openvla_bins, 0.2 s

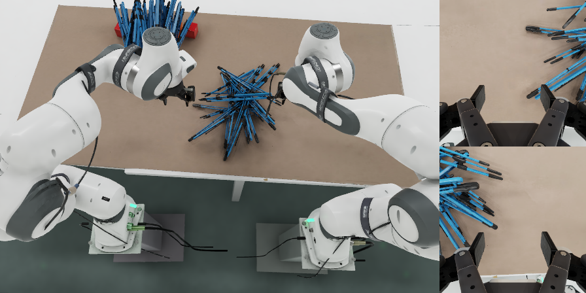R 260 -154 1064, 0 37 93, 99 12 -4, 70. L -152 -152 1060, 0 35 94, 100 7 -3, 74. Camera 1097, 0 -38 -93

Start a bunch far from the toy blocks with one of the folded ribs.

111 120 131 135 146 176 153 128 128 128 128 128 128 215
